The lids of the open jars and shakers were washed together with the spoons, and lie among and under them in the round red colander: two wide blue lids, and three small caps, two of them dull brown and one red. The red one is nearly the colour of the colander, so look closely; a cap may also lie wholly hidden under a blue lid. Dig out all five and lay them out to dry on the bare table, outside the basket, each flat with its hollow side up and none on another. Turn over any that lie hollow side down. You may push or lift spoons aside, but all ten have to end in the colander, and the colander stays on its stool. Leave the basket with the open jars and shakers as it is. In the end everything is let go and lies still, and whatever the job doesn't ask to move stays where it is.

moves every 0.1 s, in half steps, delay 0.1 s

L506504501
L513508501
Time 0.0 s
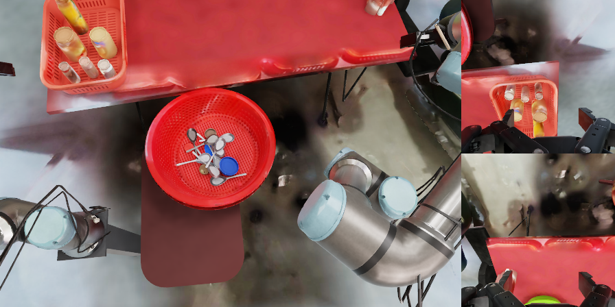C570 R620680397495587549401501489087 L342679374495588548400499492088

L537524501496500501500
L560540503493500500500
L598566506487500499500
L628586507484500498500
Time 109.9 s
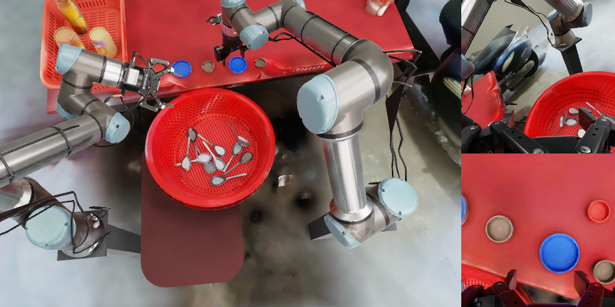C570 R498761444500600500590500543083 L457713379584555501473544414088

R530408463
R521438474
R514460481
R508478490
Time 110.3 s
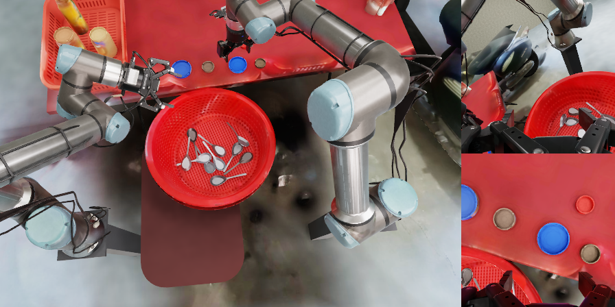C570 R501751440500600500590500543087 L457713379584555501473544414088

R504488492
R502492496
R502494496
R501496497
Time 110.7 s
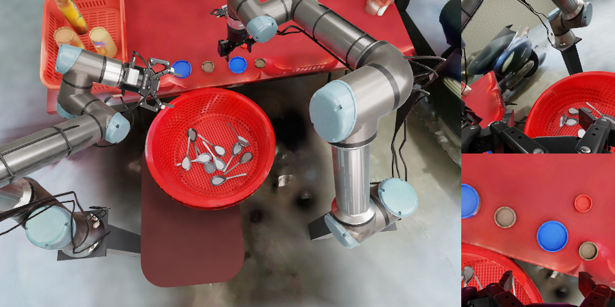C570 R501750439500600500590500543087 L457713379584555501473544414088

R501496497
hold
hold
hold
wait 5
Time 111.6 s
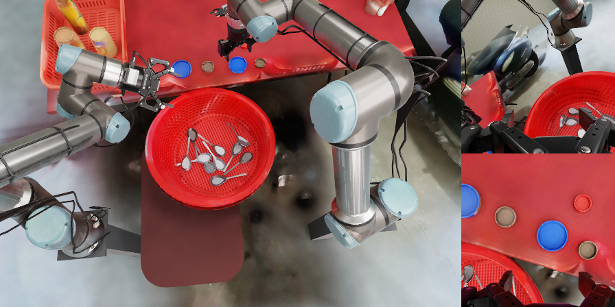C570 R501749439500600500590500543087 L457713379584555501473544414088

hold
hold
hold
hold
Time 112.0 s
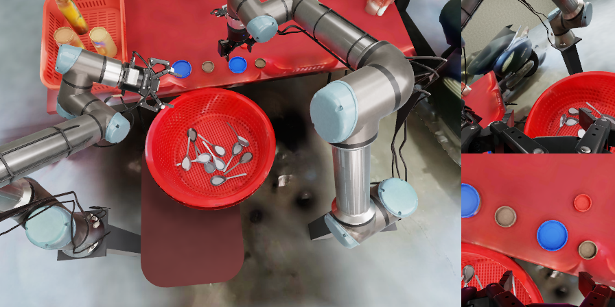C570 R501749439500600500590500543087 L457713379584555501473544414088

hold
hold
hold
hold
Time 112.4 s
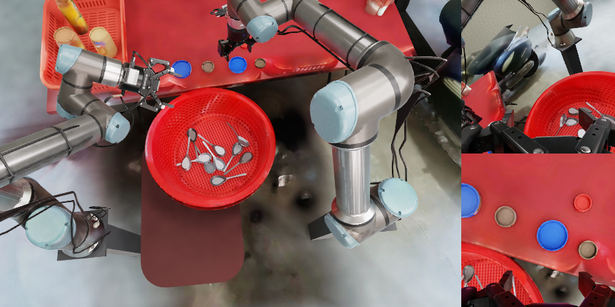C570 R501749439500600500590500543087 L457713379584555501473544414088

hold
hold
hold
hold
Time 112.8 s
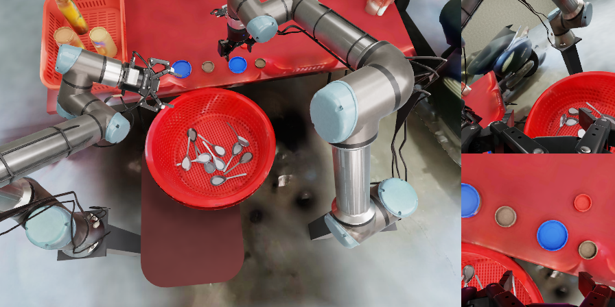C570 R501749439500600500590500543087 L457713379584555501473544414088

done
